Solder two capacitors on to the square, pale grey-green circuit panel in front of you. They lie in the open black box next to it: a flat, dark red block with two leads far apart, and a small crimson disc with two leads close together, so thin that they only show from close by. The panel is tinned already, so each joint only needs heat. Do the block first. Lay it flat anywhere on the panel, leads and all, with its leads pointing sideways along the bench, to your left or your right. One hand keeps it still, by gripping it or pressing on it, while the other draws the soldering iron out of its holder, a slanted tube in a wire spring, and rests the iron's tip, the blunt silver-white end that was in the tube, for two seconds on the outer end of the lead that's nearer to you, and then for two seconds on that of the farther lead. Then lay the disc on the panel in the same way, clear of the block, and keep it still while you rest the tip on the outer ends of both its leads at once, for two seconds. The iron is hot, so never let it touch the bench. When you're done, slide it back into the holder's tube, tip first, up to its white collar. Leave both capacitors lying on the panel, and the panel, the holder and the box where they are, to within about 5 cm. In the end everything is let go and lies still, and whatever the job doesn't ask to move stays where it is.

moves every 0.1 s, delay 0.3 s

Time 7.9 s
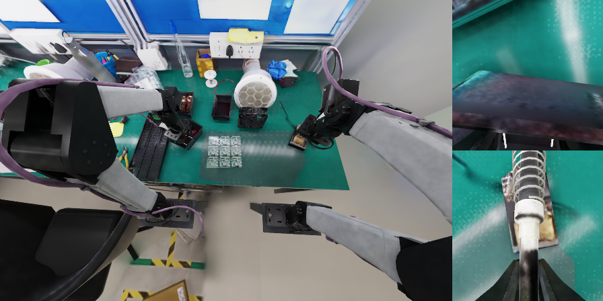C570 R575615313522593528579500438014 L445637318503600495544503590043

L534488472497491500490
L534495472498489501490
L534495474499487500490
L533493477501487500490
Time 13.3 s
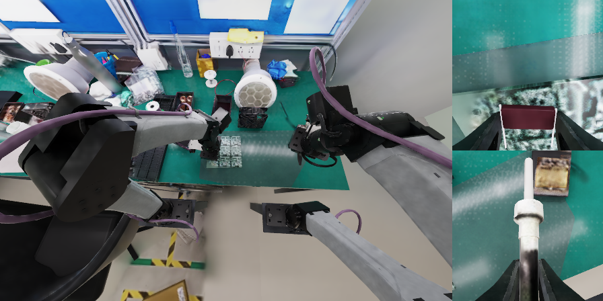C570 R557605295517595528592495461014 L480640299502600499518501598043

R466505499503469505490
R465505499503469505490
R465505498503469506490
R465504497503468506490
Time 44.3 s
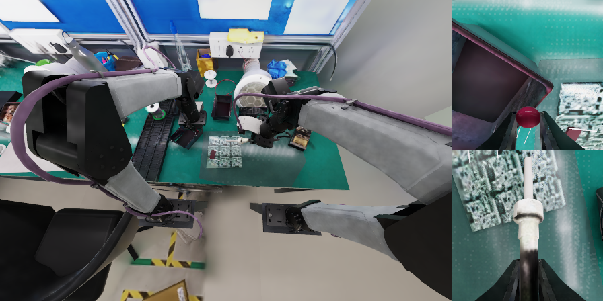C570 R519617305470595507526500597014 L462627321500600494600500502018

L510482503507469501490
L509482502507469501490
L509483502507469501490
L509483501506470501490
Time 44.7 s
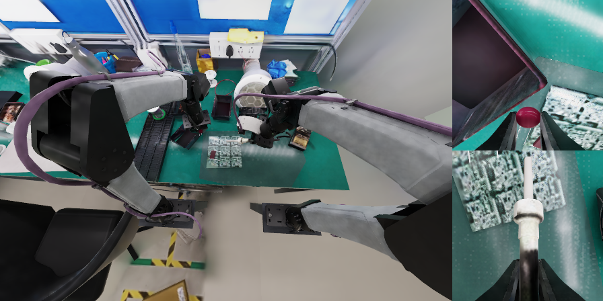C570 R519617305470595507526500597014 L466628320500600494596502529018

L509483501506470502490
L509483501506470502490
L509483501506470502490
L509484502506470501490
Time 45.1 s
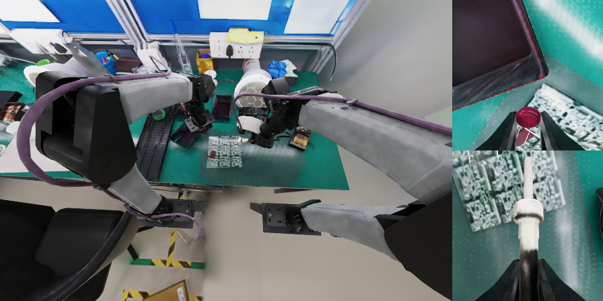C570 R519617305470595507526500597014 L470628318499600495581503558018

L509484502506470501490
L509484502505470501490
L509485502505470502490
L510485502505469502490
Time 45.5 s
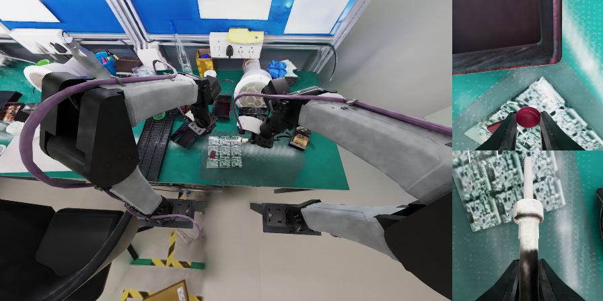C570 R519617305470595507526500597014 L474628317499600496562504579018

L511485502505470502490
L511486502505470501490
L510491502504471501490
L509496502504472502490
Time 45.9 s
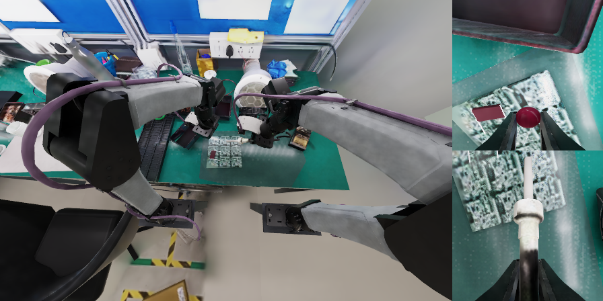C570 R519617305470595507526500597014 L477627315498600496540504591018

L506504504503480501490
L504509505503487501490
L502511507504493501490
L502510506504496501490
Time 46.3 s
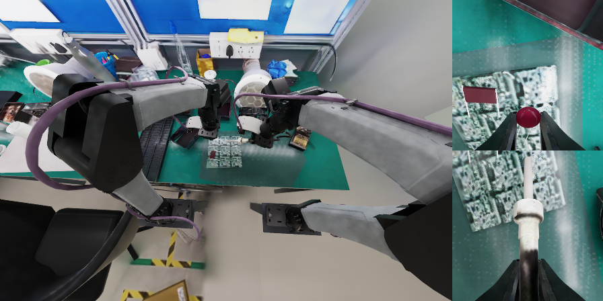C570 R519617305470595507526500597014 L480628314498600496515504599018

L502506507504498500490
L503504508504499500490
L502503508504500500490
L502503507503500501490
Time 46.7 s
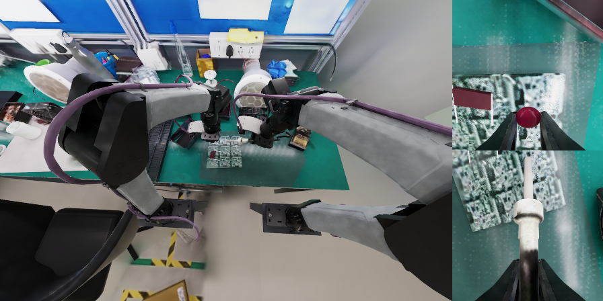C570 R519616305470595507526500597014 L480633314497600496506505600018

L502503506503500501490
L502502506503500501490
L501499505503501501490
L501496505503501501490
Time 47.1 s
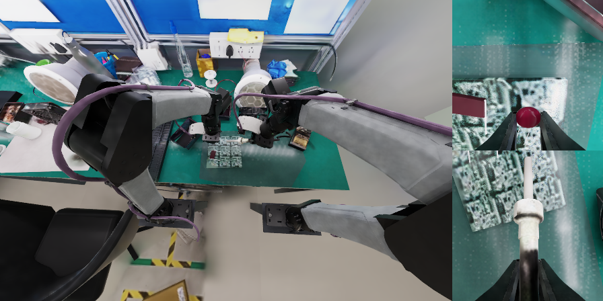C570 R519616305470595507526500597014 L480637314498600496505504600018

L501494505503501501490
L501494505503501501490
L501494505503501501490
L501494505503501501490
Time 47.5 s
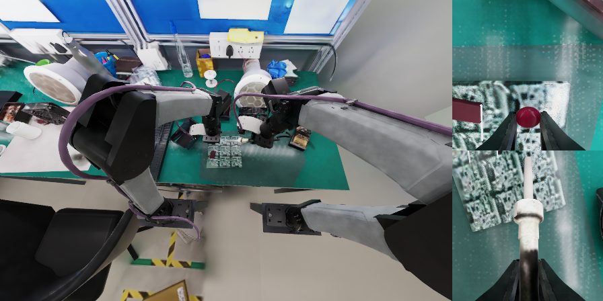C570 R519616305470595507526500597014 L480638314498600496504504600018

L501494505
L501494504
L501494504
L502494504
L502495504
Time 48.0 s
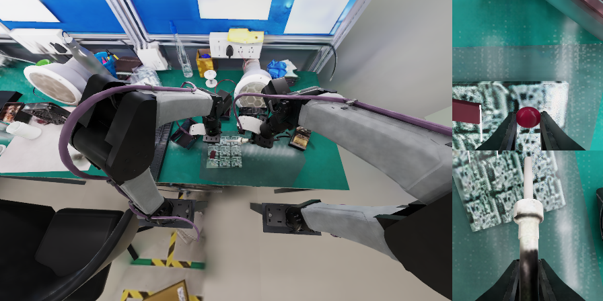C570 R519616305470595507526500597014 L480638315497600497505503600018

L502495503
L501496501
L501497500
L500497500
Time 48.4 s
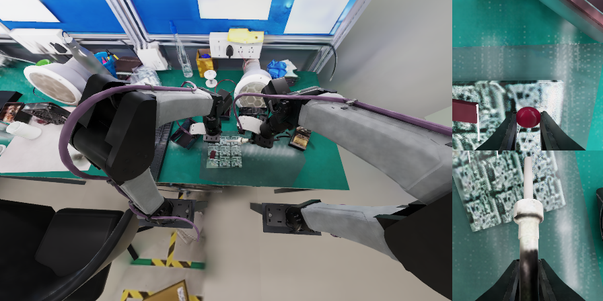C570 R519616305470595507526500597014 L480638315496600498505502600018

L500497500
L500497500
hold
hold
hold
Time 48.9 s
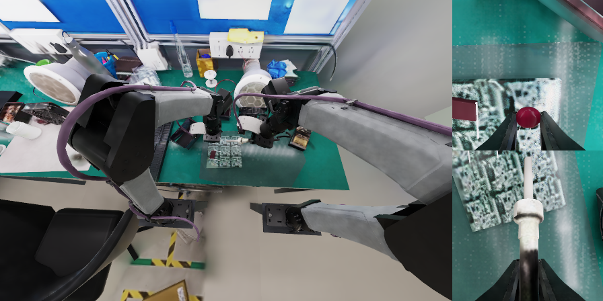C570 R519616305470595507526500597014 L480637316497600499505501600018

hold
R494504501 L500505500
R488507502 L500510500
R483510503 L500512500
R484513504 L500513500
R488513505 L499514498
R491511505 L498514497
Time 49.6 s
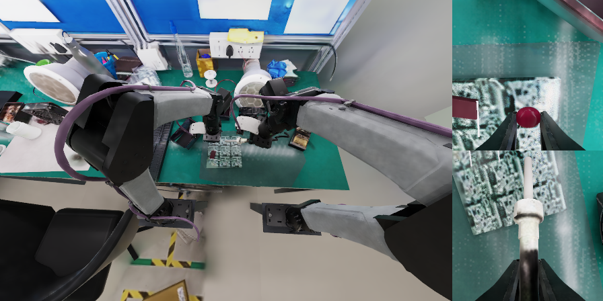C570 R517617305470595508525500597014 L480637316497600499505501600018

R492509505 L498514496
R491509504 L497513495
R491509504 L497513495
R492508504 L497513495
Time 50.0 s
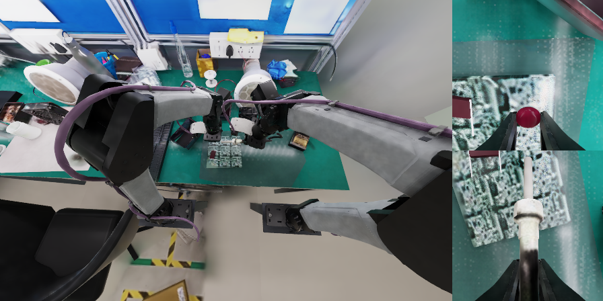C570 R512619305470595508525500597014 L481637317498600501505499600018

R496507504 L498513496
R498505504 L498513497
R499505504 L499509498
R499505503 L500505499
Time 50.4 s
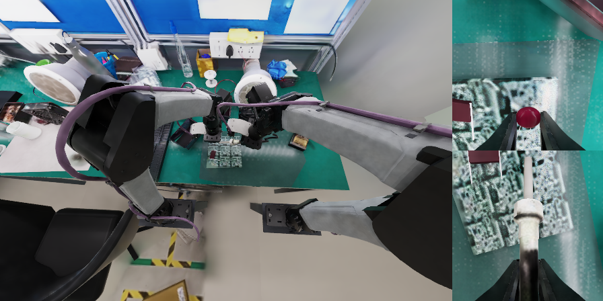C570 R510620305470595507525500597014 L481638316498600500505500600018

R500505503 L500503500
R500504502 L500503499
R500502502 L500503499
L499503499
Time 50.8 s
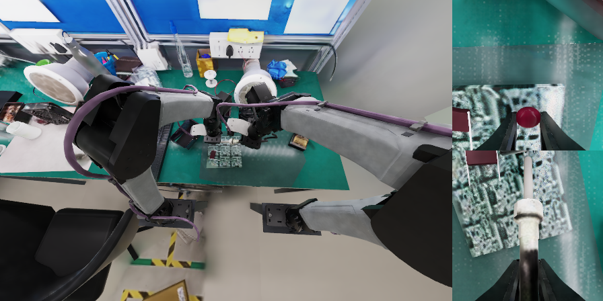C570 R510621306470595508526500597014 L480640316497600500505500600018

L499502499
hold
hold
hold
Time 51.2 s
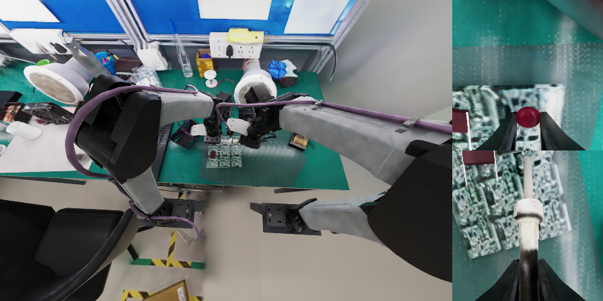C570 R510622306470595508526500597014 L480640316497600500505500600018

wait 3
R499501500
R498502500
R497503501
R496504502
R496503502
R496503501
R497502501
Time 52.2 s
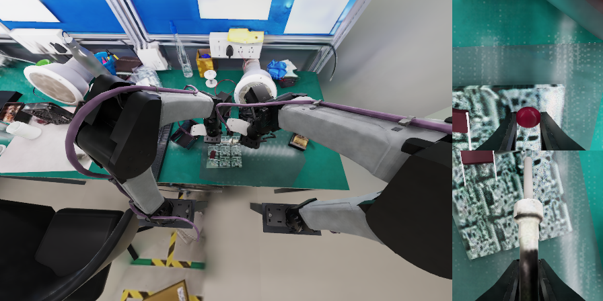C570 R510622306471595507526501597014 L480640316497600500505500600018

R498503500
R499503499
R499503499
R499503498
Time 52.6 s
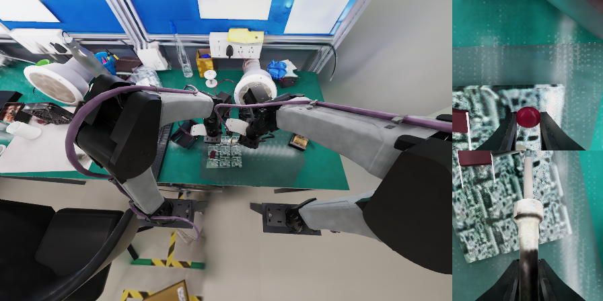C570 R509623307471595508526500597014 L480640316497600500505500600018

R500503497
R500504497
R500505497
R500506497
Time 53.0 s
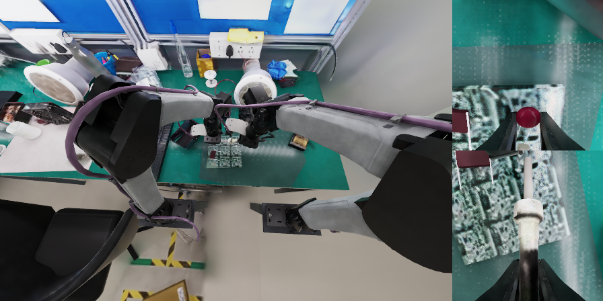C570 R509623307470595508526500597014 L480640316497600500505500600018

R500507496
R501507495
R501507495
R502506494
R502506494
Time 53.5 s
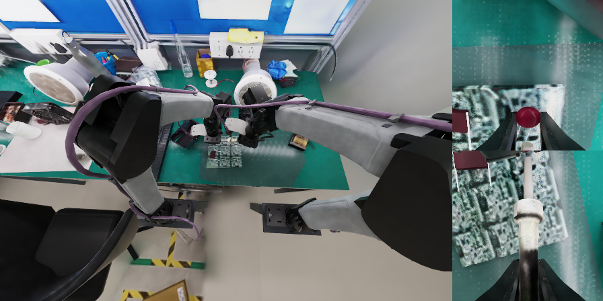C570 R508624308470595509526499597014 L480640316497600500505500600018

R502506494
R502505495
R501504495
R501504495
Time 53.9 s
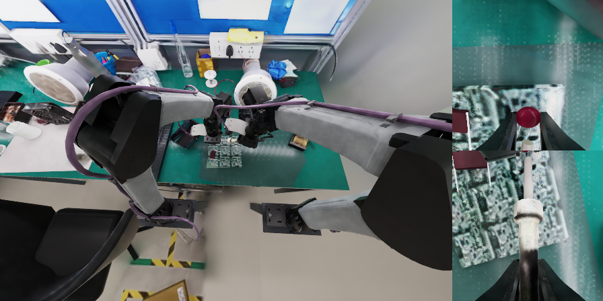C570 R508624308470595509526499597014 L480640316497600500505500600018

R502503495
R501503496
R501502496
R501501496
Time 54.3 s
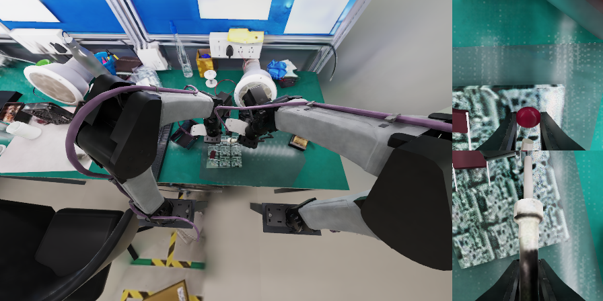C570 R508625308470595509526499596014 L480640316497600500505500600018

R501501497
R501501497
R501501497
R501501497
R501501497
R500501497
R500501497
R501500497
R500498497
R500495497
R500493497
R501491497
R500491497
R500491498
R501491498
R501491498
R500491498
R500491498
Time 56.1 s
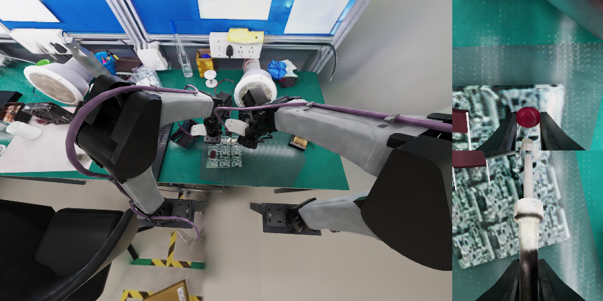C570 R508625308470595509527499596014 L480640316497600500505501600018

R499491502
R498492504
R497492507503500502490
R494491513506500504490
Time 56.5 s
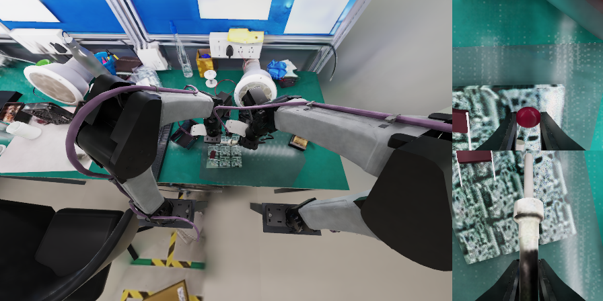C570 R509625306472596506526502596014 L480640316497600500505501600018

R494492514507500504490
R495494512506500504490
R496497510504501503490
R498499507
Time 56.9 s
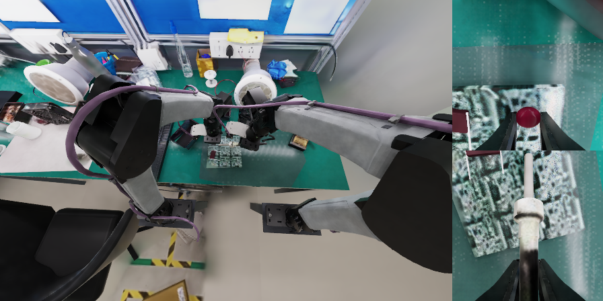C570 R510624304473596503526504597014 L480640316497600500505501600018

R499500504
hold
hold
hold
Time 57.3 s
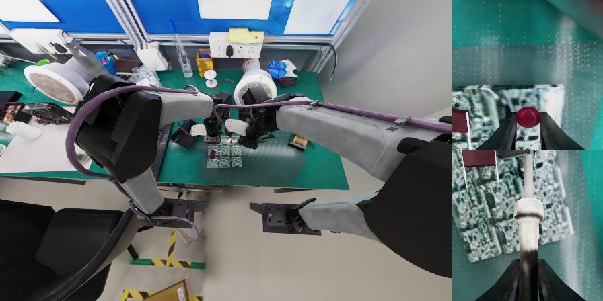C570 R508623306471595507525500597014 L480640316497600500505501600018

R501503500
R502505500
R502507500
R502508500
R502508498
R504509495
R504510494497500498490
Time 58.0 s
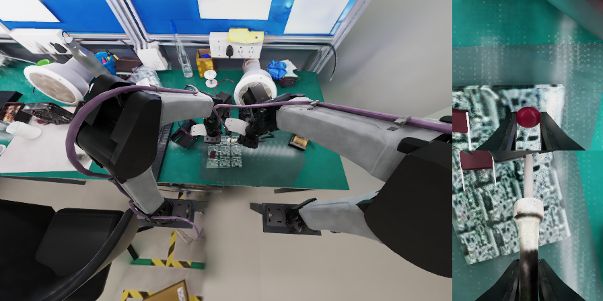C570 R508622308469595509525499597014 L480640316497600500505501600018

R505510493497500498490
R505510493496500498490
R505509493496500498490
R504507495497500498490
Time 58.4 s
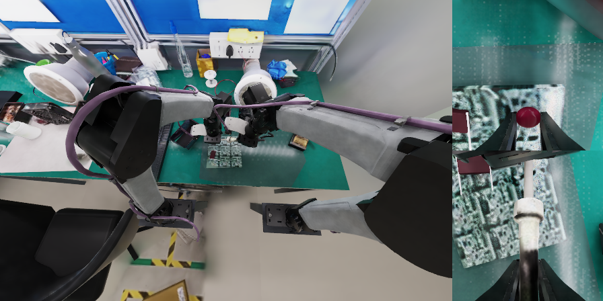C570 R507622308469594510525498597014 L480640316497600500505501600018

R503506495
R502504496
R501502497
hold
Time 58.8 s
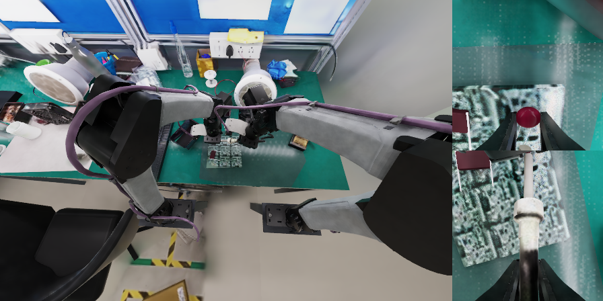C570 R508624307470595509526499597014 L480640316497600500505501600018

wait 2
R501501499
R502502499
R502503499
R501502499
R501502501
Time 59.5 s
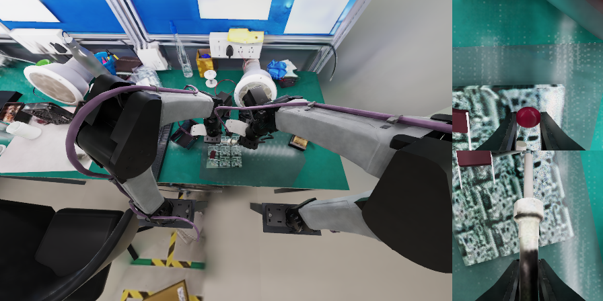C570 R508625307470595508526500597014 L480640316497600500505501600018

R501502501
R501503500
R501504500
R501504500
R501503499
R502503500
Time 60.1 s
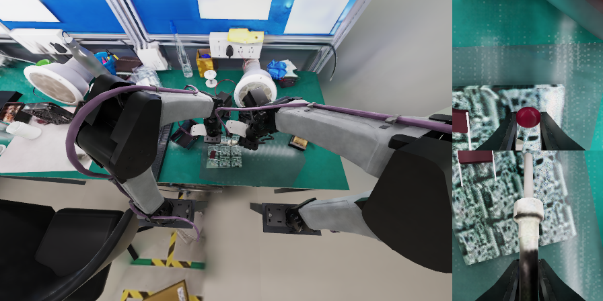C570 R509625306470595507526501597014 L480640316497600500505501600018

R502503500
R502503500
R502502500
R502502500
hold
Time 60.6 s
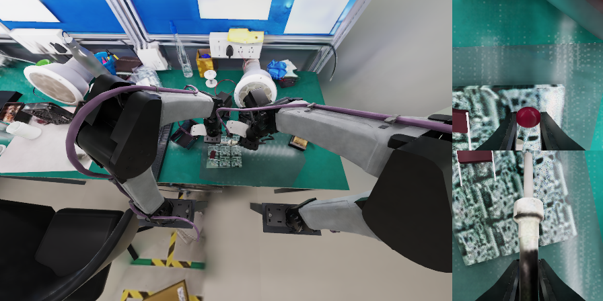C570 R509626306470595507526501597014 L480640316497600500505501600018

hold
hold
R501501501
hold
R500501501
R501502501
R500502501
R501502501
R501502500
R501502500
R501502500
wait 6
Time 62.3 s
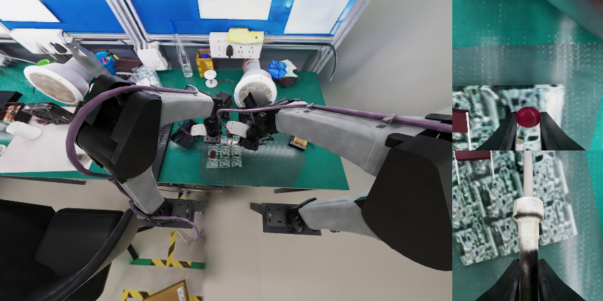C570 R509626306470595507526501597014 L480640316497600500505501600018

R500499500
R500497500
R500497501
R499497502
R499497502
R499498502
R499498502
R499499502
R498499502
R498499502
R498498502
R499498502
R499498502
R499498502
R499498502
R498498502
R498498501
R499498501
R499498501
R500498501
R500498501
R500498502
R499498502
R499498502
R499498502
R499497502
R498498501
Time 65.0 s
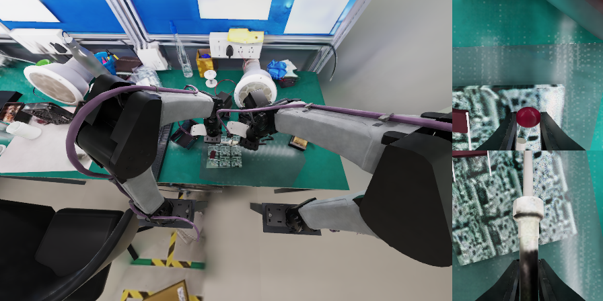C570 R510627307471596507526500597014 L480640316497600500505501600018

R498498501
hold
hold
hold
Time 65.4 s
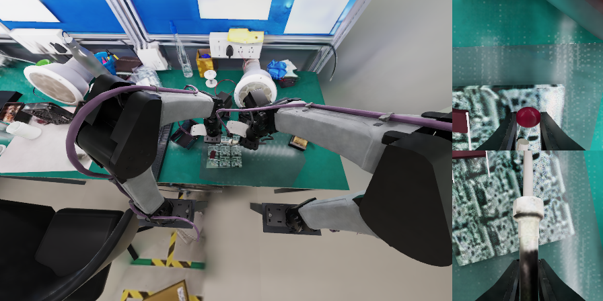C570 R510627307471595508526500597014 L480640316497600500505501600018

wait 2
R500500499
R500500498
hold
R500501498
R500501498
R500501498
R501501498
R501501498
R501501498
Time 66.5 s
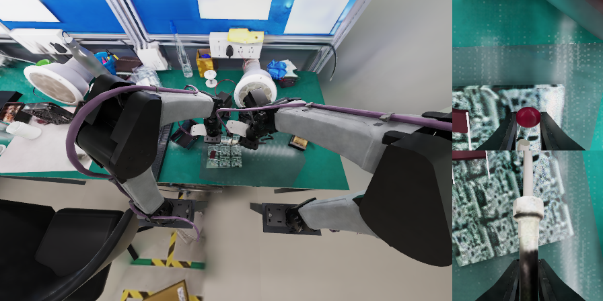C570 R509627307471595508525500597014 L480640316497600500505501600018

R501501498
R501501498
R501501499
hold
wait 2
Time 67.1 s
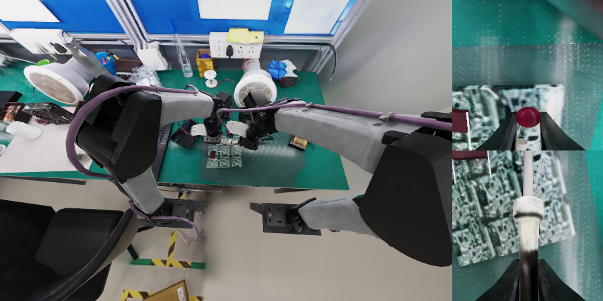C570 R509627307471595507525500597014 L480640316497600500505501600018

hold
R501500500
R501501500
hold
hold
R500501501
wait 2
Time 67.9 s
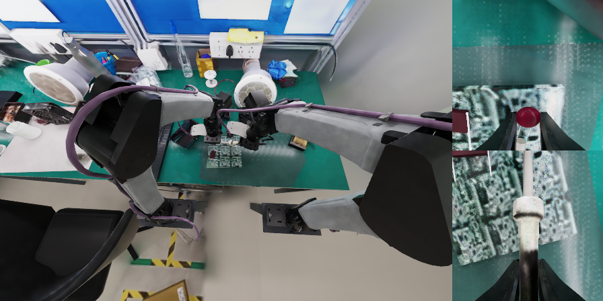C570 R510627307471595507525500597014 L480640316497600500505501600018

hold
hold
hold
hold
hold
hold
hold
hold
R500502500
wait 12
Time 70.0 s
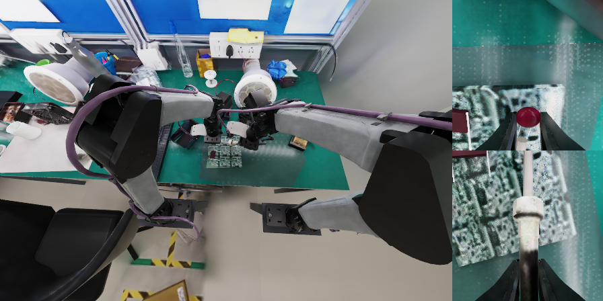C570 R510627307470595507525501597014 L480640316497600500505501600018

hold
hold
hold
hold
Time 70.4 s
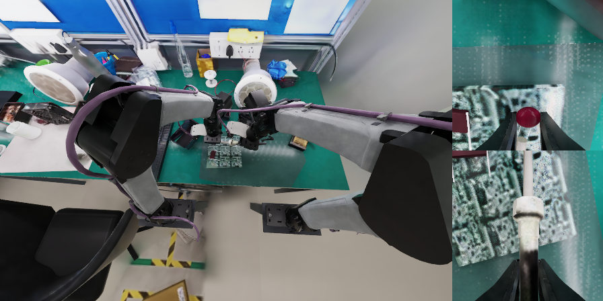C570 R510627307470595507525501597014 L480640316497600500505501600018

hold
hold
hold
hold
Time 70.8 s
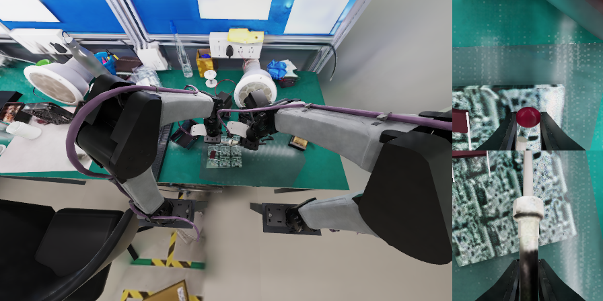C570 R510627307470595507525501597014 L480640316497600500505501600018

hold
hold
hold
hold
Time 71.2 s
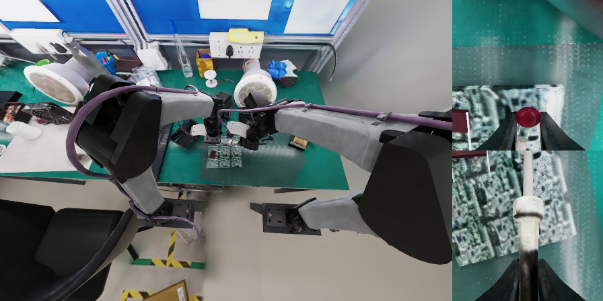C570 R510628307470595507525501597014 L480640316497600500505501600018

hold
hold
hold
hold
